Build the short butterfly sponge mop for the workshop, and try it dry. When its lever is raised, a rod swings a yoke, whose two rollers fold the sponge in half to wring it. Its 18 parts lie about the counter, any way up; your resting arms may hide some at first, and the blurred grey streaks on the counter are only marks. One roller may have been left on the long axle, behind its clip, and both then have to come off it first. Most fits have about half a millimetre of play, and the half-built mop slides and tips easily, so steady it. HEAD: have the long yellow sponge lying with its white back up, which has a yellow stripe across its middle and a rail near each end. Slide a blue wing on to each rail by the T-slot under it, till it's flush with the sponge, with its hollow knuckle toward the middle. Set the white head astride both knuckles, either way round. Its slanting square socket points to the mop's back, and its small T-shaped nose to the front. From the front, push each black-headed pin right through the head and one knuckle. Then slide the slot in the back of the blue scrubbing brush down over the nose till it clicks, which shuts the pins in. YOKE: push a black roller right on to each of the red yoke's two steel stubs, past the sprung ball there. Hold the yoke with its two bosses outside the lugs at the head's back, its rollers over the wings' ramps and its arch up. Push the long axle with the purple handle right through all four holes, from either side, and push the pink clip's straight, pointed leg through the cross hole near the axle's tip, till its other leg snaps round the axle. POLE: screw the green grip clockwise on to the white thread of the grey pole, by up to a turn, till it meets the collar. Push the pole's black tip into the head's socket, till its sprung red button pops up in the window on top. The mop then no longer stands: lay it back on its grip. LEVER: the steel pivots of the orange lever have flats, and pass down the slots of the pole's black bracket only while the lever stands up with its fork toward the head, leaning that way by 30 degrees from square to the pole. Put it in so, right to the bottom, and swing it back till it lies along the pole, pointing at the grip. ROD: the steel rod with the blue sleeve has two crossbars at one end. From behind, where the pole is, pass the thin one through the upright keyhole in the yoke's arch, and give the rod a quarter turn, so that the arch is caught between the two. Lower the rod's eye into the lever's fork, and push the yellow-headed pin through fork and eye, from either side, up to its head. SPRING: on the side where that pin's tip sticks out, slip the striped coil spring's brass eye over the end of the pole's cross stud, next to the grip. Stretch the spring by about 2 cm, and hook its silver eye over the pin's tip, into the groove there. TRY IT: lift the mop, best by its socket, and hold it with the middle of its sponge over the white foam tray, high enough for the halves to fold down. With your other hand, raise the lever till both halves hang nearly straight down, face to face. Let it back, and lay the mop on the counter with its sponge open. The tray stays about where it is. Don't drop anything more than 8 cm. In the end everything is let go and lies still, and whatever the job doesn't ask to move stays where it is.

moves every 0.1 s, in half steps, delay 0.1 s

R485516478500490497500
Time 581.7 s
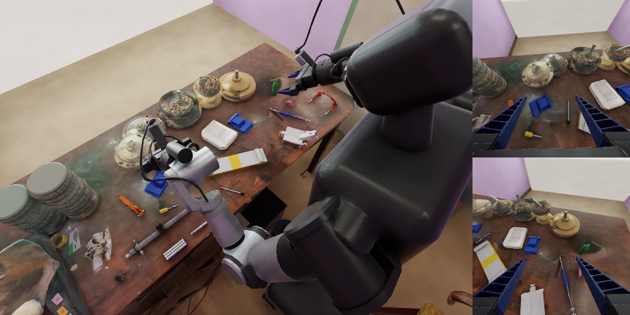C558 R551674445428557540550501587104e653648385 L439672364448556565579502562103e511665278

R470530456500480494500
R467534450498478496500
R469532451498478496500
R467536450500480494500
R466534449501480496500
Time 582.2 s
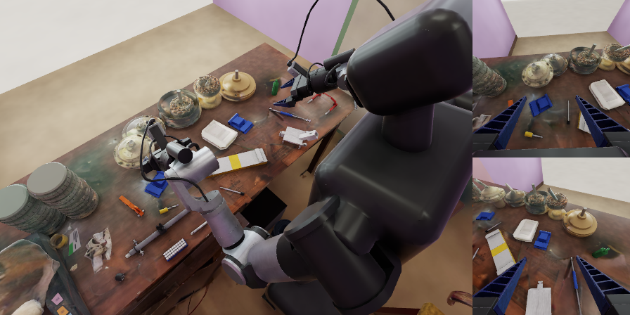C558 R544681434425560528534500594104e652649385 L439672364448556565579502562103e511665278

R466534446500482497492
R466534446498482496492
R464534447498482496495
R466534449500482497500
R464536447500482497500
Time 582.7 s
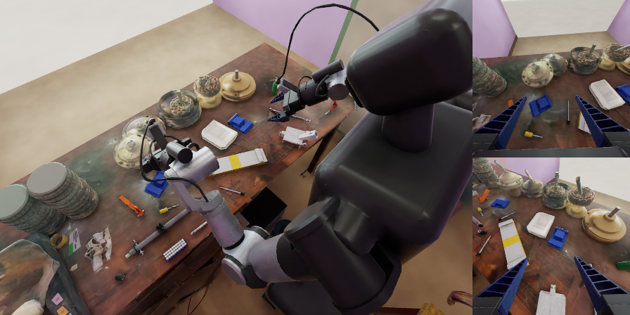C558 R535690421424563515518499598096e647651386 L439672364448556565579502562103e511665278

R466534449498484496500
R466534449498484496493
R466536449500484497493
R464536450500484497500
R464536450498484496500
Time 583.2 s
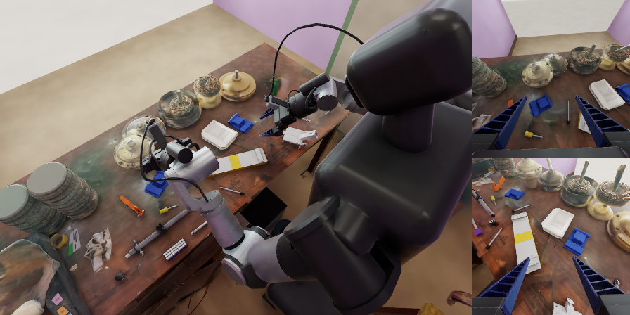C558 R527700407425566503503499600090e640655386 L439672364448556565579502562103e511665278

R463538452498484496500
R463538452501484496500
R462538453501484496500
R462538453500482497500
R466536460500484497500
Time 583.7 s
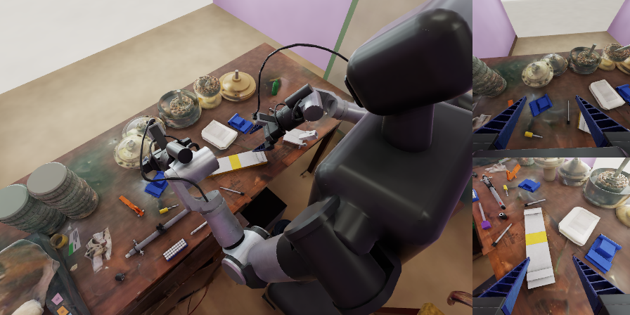C558 R517709395427568492488499599089e631659386 L439672364448556565579502562103e511665278

R479522475500492497500
R481518479499492499500
R480520481499490499500
R481520482500492497500
R484514485
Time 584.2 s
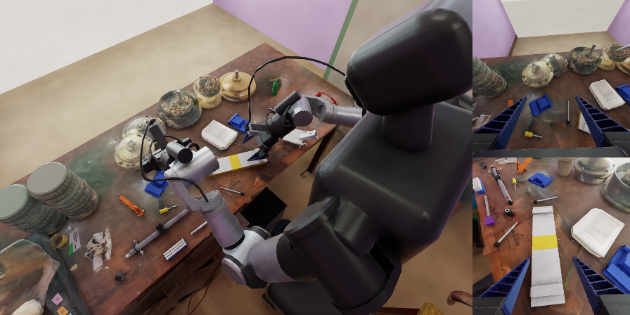C558 R512716388430570485478500598089e624660386 L439672364448556565579502562103e511665278

R487512485500496500500
R490510488500494500500
R491508492
R490506493499496499500
R491508492
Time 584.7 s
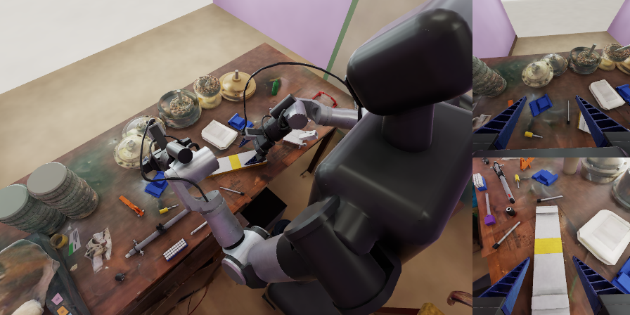C558 R509719385431570482475500597089e620660386 L439672364448556565579502562103e511665278

R493508493500496500500
R496506493
R496500499
R496498499
hold
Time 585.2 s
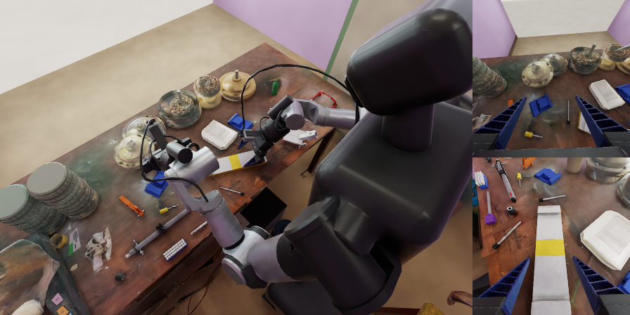C558 R508720384432571480473500596089e618661386 L439672364448556565579502562103e511665278

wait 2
R489512495
R480522489
R481522488
R489512495
R490510499
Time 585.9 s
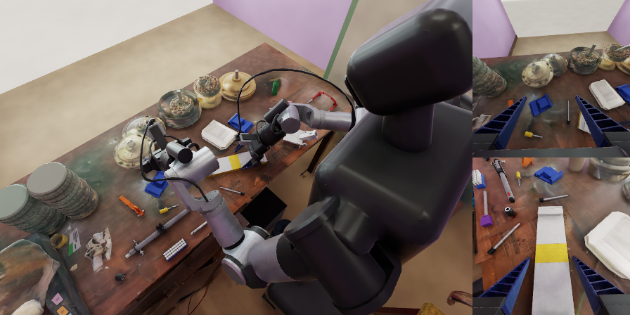C558 R504723382432570480472501596089e615661384 L439672364448556565579502562103e511665278

R490512499
R490512496
R491510497
R490508499
R494506500
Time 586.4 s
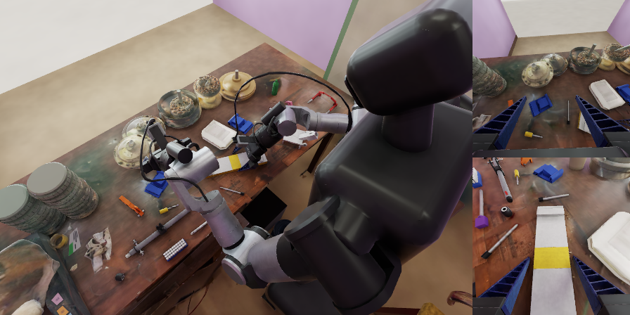C558 R502726382432570480472501596089e612662383 L439672364448556565579502562103e511665278

R496506499
R493508499
R494504497501500499460
R497500500501500499460
R500500500500500500460
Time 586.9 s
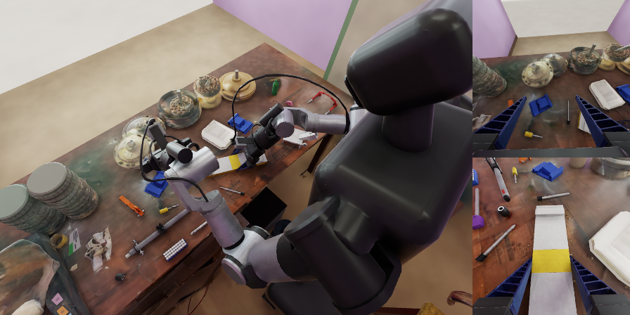C558 R501727381432571481473500596072e610662383 L439672364448556565579502562103e511665278

R500500500500500500460
R500500500500500500460
R500500500500500500460
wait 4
R500478500
R500456500
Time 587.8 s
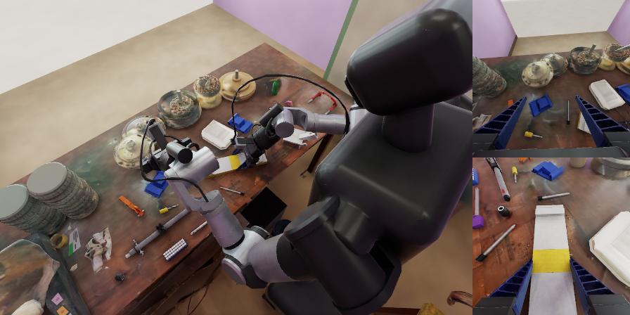C558 R501727381433571480473501596070e611662383 L439672364448556565579502562103e511665278

R520462505501490501490
R537482504501482501490
R543496507500484500490
R527498503500488500490
R517506505500492500490
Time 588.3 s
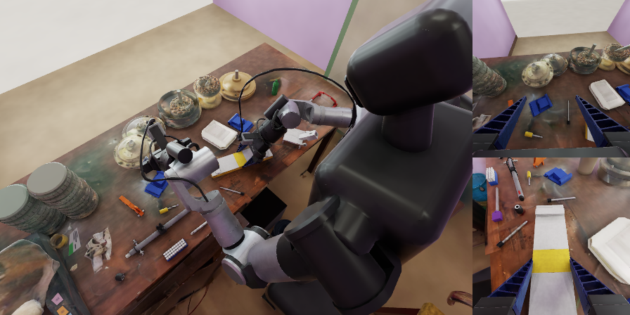C558 R507721381435571473462500593070e615660387 L439672364448556565579502562103e511665278

R514514502500494500490
R514516505
R511514502500496500490
R507510501
R504510504
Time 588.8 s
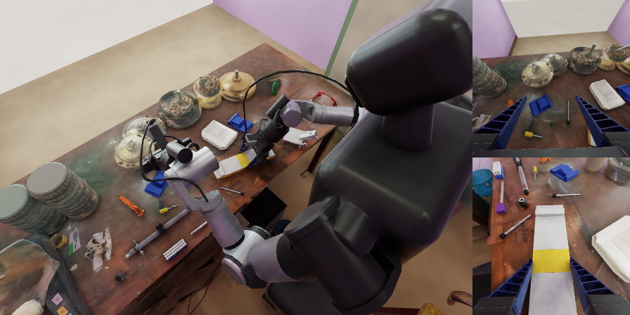C558 R510724381436571470457500590070e617659388 L439672364448556565579502562103e511665278

R500510503
R501514501
R501512499
R500506500
hold
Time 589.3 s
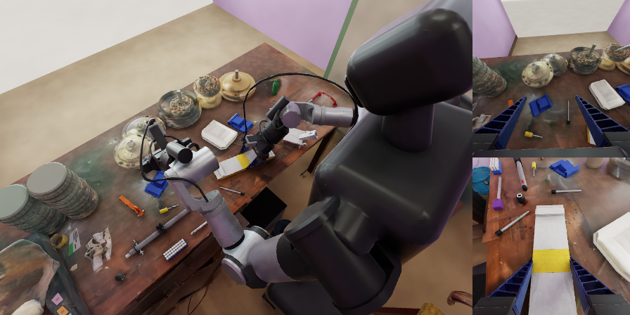C558 R510726382436571470457500590070e616659388 L439672364448556565579502562103e512665278

hold
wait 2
R500504500 L494520492497486494500
R501510499 L491542483493472490500
R501508499 L497560486493474490500e504502496
L498566487495478490500e497502480
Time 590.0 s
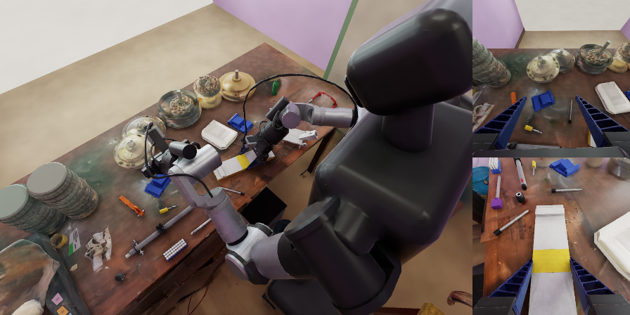C558 R510727382436571470457500590070e616659387 L437678361442559556570500572103e513666280

L495566482493482493500
L497566489494486495500
L494570492496484493500e495500490
L494572489494484492500e484496485
Re500492511 L487570491494488495500
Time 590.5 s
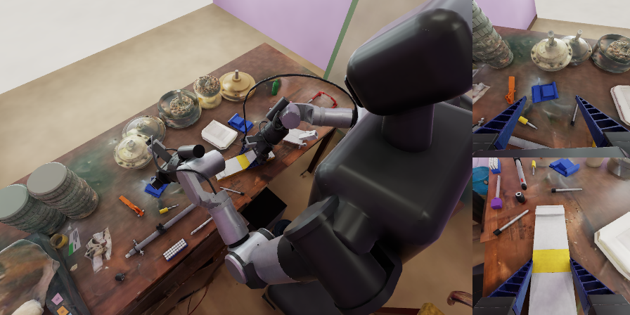C558 R510727382436571470457500590070e616659387 L435695358438566543556499583103e514666278

Re500492511 L486568498496488496500
R502500504 L487564496496488496500
L494540500498494496500e479490494
L494532500498496496500e470488488
L489530500497496500500
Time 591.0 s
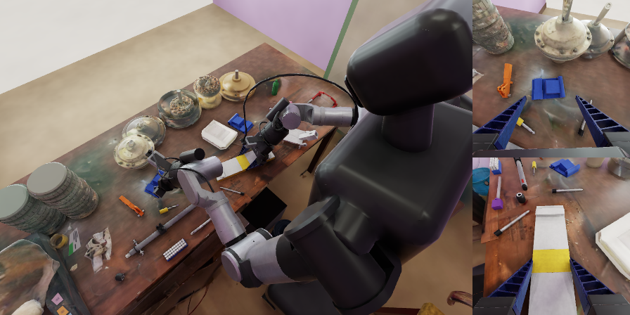C558 R510727381436570469457500590070e616659388 L432709357437569535548499588103e511665279

L493532502499496499500
L494526503499496499500
L494520503e482490502
L497516503499498499500e479488496
L496514499
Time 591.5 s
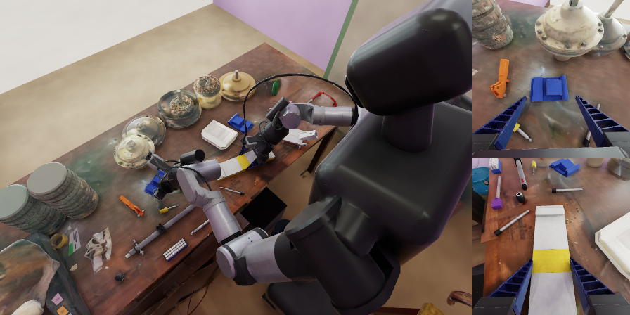C558 R510727382436570470457500590070e616659389 L430715357436570532545499589103e509664279

L497512503499498499500
L497514500
L497512503500498500500
L497510500e486492498
Re500494508 Le484492496
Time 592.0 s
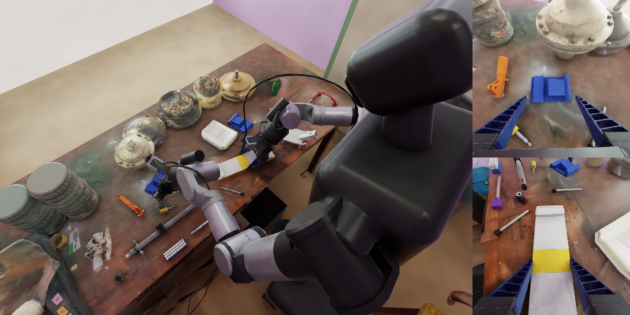C558 R510727382436571470457500590070e616658389 L429719357436571531543500590103e507663280

Re500494508
hold
hold
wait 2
L490512505500498497500
L482522510
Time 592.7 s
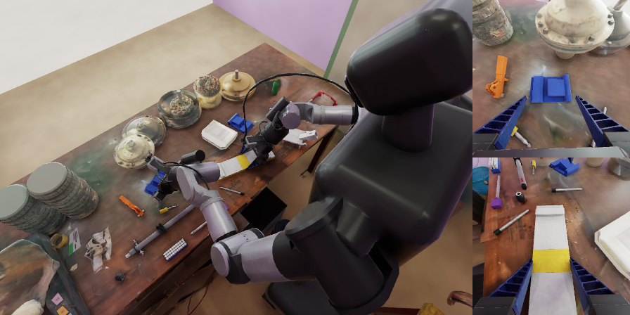C558 R510727382436571470457500590070e616658390 L429719357436571531543500590103e505662280

L480522509
L489514503
L492512503
L492512506
L490512505
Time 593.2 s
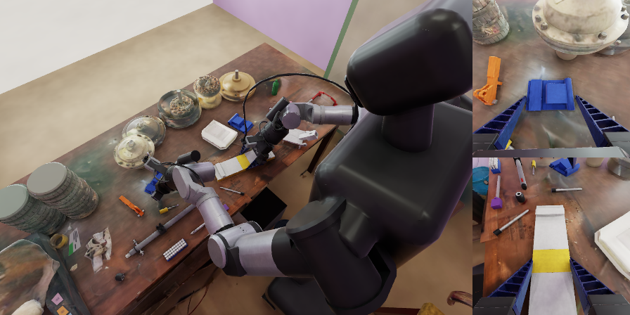C558 R510727382436571470457500590070e616658390 L425724359437571530543500590103e503660284

L490510502e486488506
L492508503e485488505
L492508503
L493510504
L496506502500498500460
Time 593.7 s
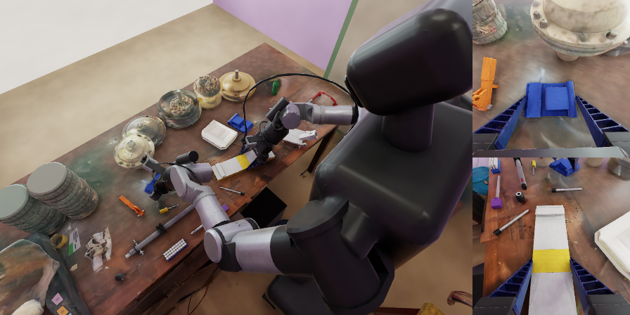C558 R510727382436571470457500590070e616658390 L423726360437571530543500591103e501658286

L501502501500498500460
L501500501500500500460
L500500500500500500460
L501500501500500500460
hold
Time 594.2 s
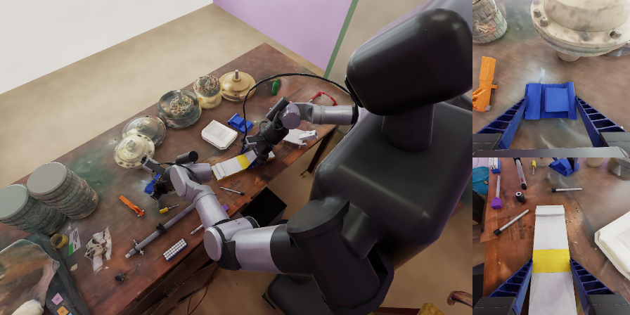C558 R510727382436571470457500590070e616658390 L423726360436571530542499591096e501658286

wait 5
L507474498500502500490
L513450498500504500490
L532450498501512501490
L555464497501518501490
L568474495500518500490
L544482497500512500490
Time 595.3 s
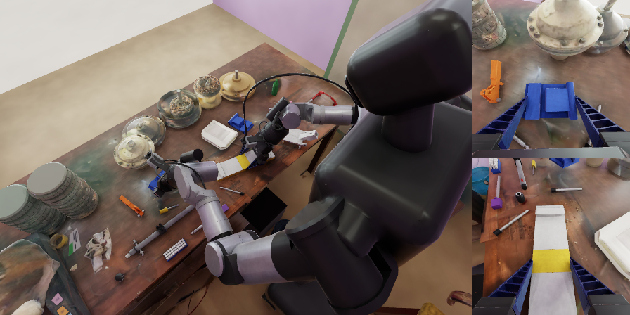C558 R510727382436571470457500590070e616658390 L431717359439571535550500587096e502660278

L545486496500512500490
L561486491500514500490
L573486492500516500490
L547490494500512500490
L547492494500512500490
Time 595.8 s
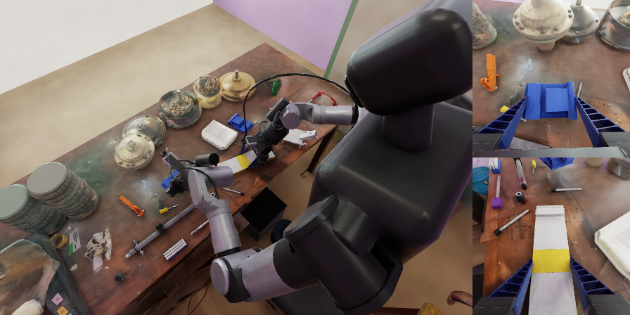C558 R510727382436571470457500590070e616658390 L446713358444571542559499580096e506663268

L561490491499512501490
L573492492500516500490
L548494496500512500490
L548498493500510500490
L563498494500512500490
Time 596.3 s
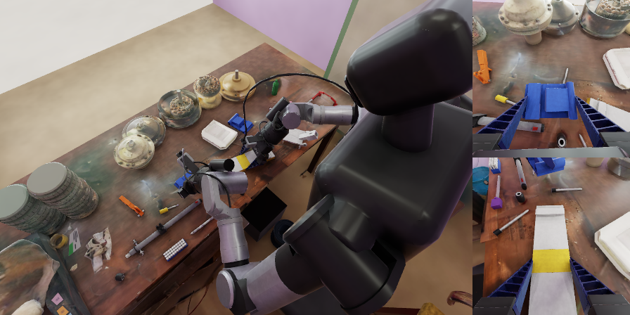C558 R510727382436571470457500590070e616658390 L459711357448571548567499574096e510665261

L575500490499516501490
L547498494499510501490
L548504496500510500490
L562504498500514500490
L578510496499518499490
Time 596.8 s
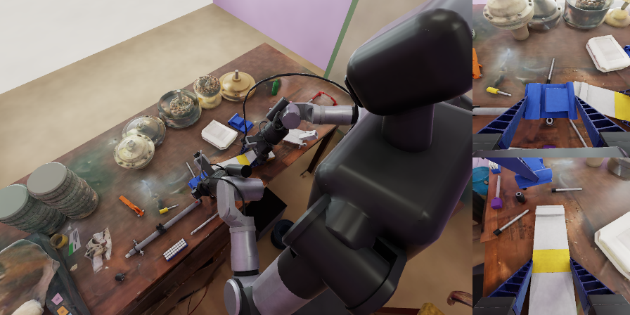C558 R510727382436571470457500590070e616658390 L474711356453571553575500566096e515666256

L548504496500510500490e526506484
L548512498500510500490e526506486
L561516505500516500490
L569522505500518500490
L547514503500512500490
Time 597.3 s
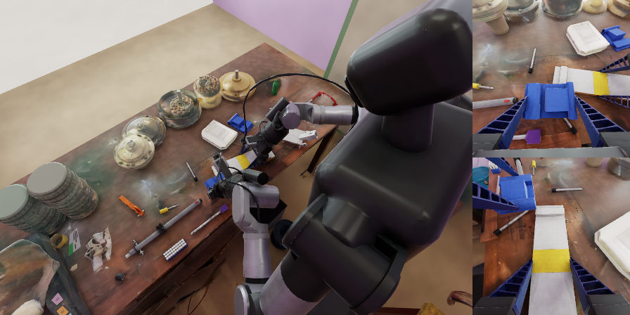C558 R510727382436571470457500590070e616658390 L489714356460571558582500557096e520667252

L537518504500510500490
L531520510500510500490
L530524506499510499490
L523518505500508500490
L519516504500506500490
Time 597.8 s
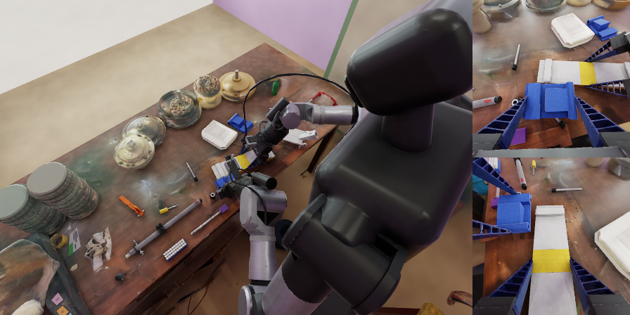C558 R510727382436571470457500590070e616658390 L498718358465571562587500549096e522667251

L514514502497506500490
L513512504
L513510504500504500490
L514510502500506500490
L513510501
